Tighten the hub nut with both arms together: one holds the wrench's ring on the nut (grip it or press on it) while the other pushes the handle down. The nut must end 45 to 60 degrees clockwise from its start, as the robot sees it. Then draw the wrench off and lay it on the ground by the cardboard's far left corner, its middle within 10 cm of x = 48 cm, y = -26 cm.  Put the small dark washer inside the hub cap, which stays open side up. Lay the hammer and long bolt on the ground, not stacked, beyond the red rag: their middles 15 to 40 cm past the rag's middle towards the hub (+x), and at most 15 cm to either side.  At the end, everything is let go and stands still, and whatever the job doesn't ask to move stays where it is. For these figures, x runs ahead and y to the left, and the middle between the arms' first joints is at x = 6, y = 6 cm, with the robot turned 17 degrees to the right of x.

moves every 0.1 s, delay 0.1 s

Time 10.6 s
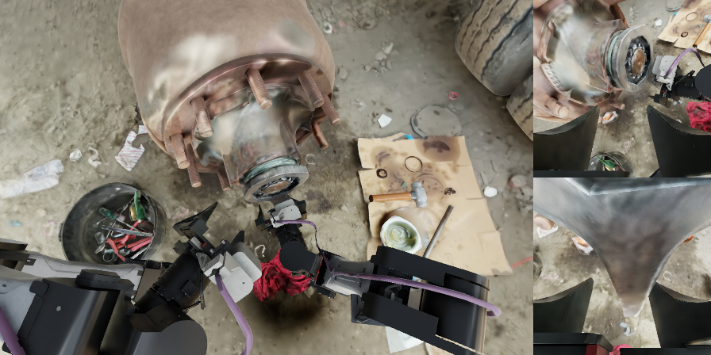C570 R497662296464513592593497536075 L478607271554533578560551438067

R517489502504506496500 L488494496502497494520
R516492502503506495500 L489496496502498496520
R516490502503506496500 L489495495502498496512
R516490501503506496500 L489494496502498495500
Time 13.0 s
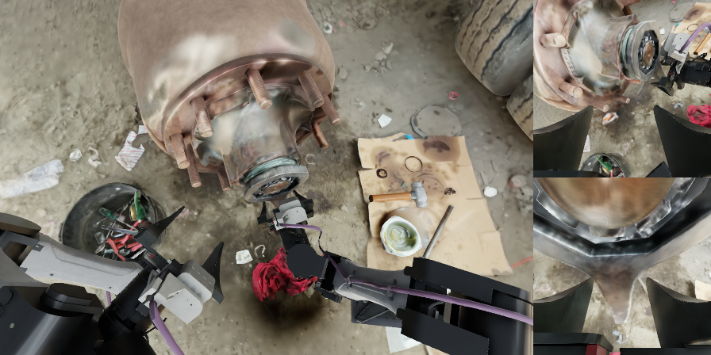C570 R500653296470507595595492530075 L469604268555525580565548441087

R499502500
R500502500
R500502500
R500502500
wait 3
R498498503501499498500
R497495505503498498500
R497495505502498498460
R498498504501499498460
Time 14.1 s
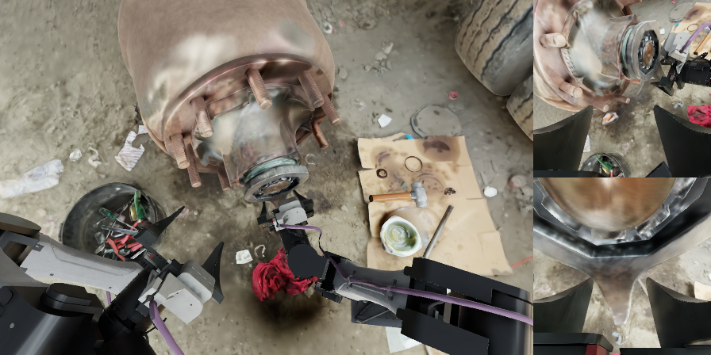C570 R500651296469505595595491531059 L469604268555525580565548441087

R498500504500499498460
R499500504500500498460
R499500504501500499460
R499500504501500499460
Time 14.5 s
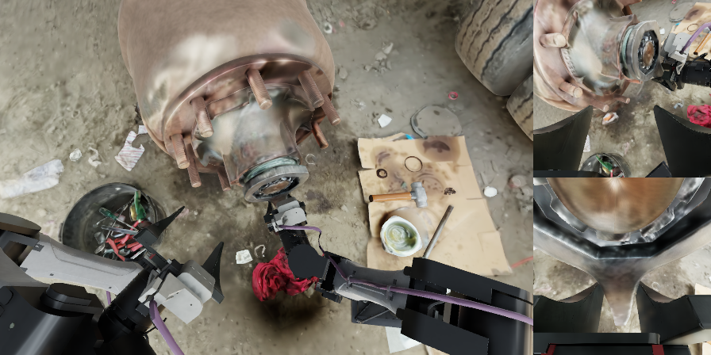C570 R500651296468505595594491532041 L469604268555525580565548441087

R497485503502501505490
R494470502504501512490
R495458495505501518490
R496446489506502523490
R500450481507502523490
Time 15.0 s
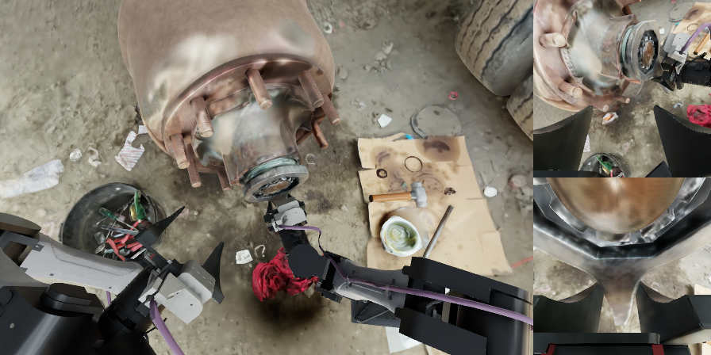C570 R500651296468505595594491532041 L469604268555526580565548440087

R504453472507501523490
R506460465506501520490
R507467462504501517490
R510476461501501512490
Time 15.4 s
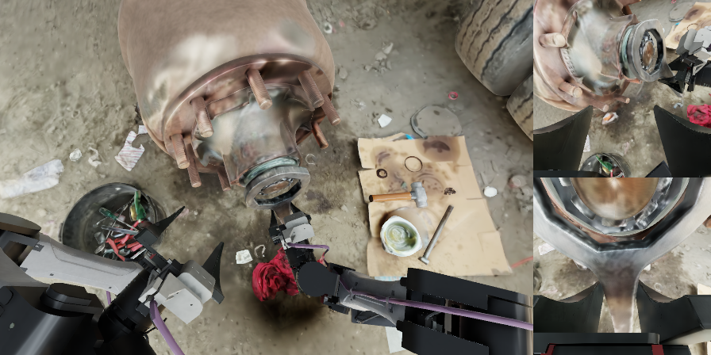C570 R502649287468498595595496532041 L469604268555526580565548440087

R513485460498502508490
R511487471497502507490
R516494471496503505490
R522500468494504503490
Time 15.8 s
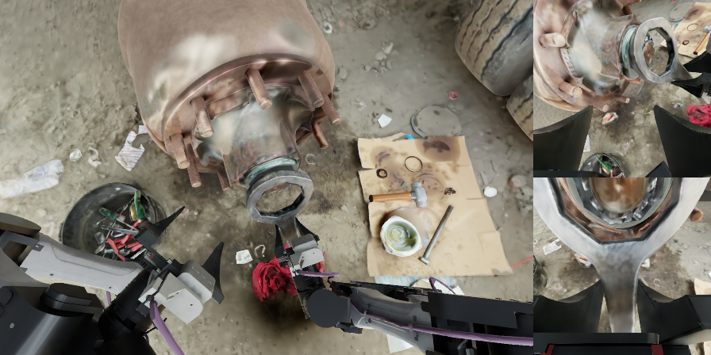C570 R505647278469500595595494531041 L469604268555526580565548440087

R532495474493506508490
R537466493493513526490
R532437506493521545490
R518431510497523549490
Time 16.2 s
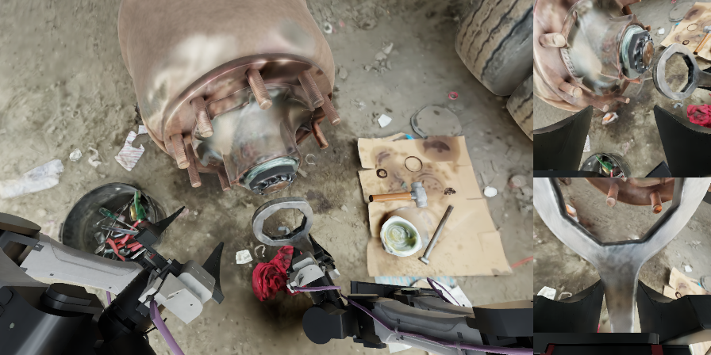C570 R517660269463520591587473541042 L469604268555526580565548440087

R522435514498524547490
R531440517498525540490
R539438520498526538490
R522433519503524541490
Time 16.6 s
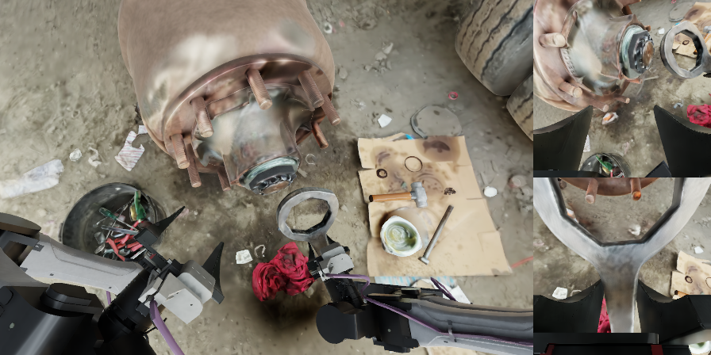C570 R528660270471527592593485534041 L469604268555526580565548440087

R503429515507521542490
R511429519507522539490
R527430523504524535490
R522428523507523533490
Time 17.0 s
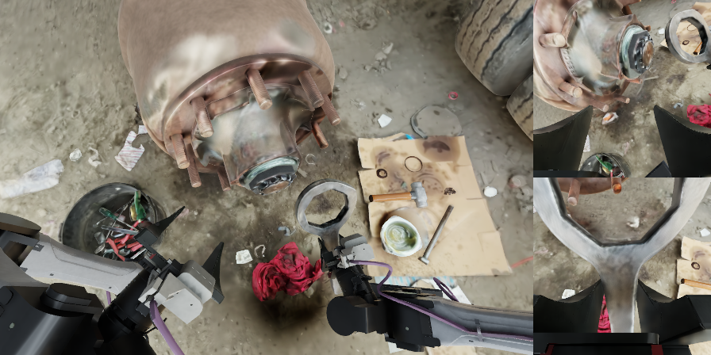C570 R534660271475532591596498528042 L469604268555526580565548440087

R508423521511521535490
R498422518514518533490
R498426516514517529490
R499426516514517527490
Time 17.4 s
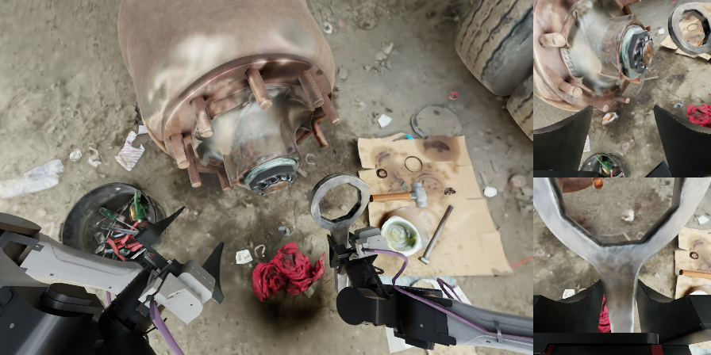C570 R536659272477534591597504523042 L469604268555526580565548440087

R500426517515518527490
R501428517515518525490
R518432521511520524490
R536447526505521519490
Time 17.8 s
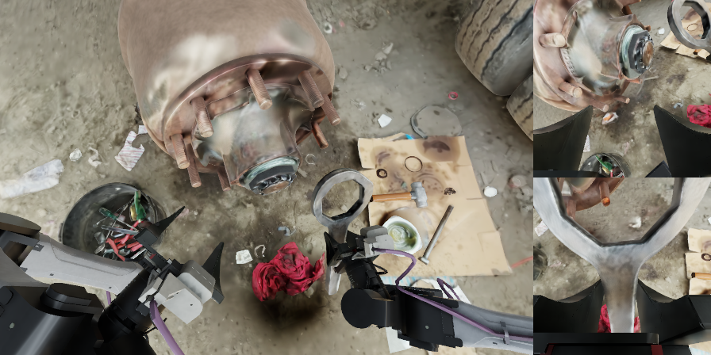C570 R535648275477526594596524517042 L469604268555526580565548440087

R548464530499521515490
R546478528496517511490
R532490525493509509490
R519495525491501509490
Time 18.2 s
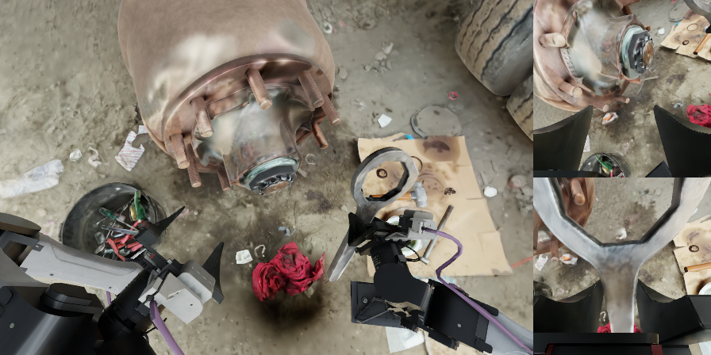C570 R552646283497530595594532492042 L469604268555526580565548440087

R509498523491496508490
R500504524491491505490
R492510525491488504490
R487513526492486504490
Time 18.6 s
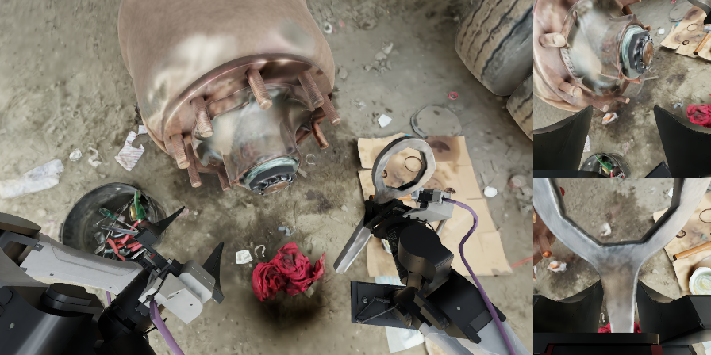C570 R561653291503544590591535479042 L469604268555526580565548440087

R484518525492485502490
R484522525492485500490
R484525525492486500490
R484527525492486499490
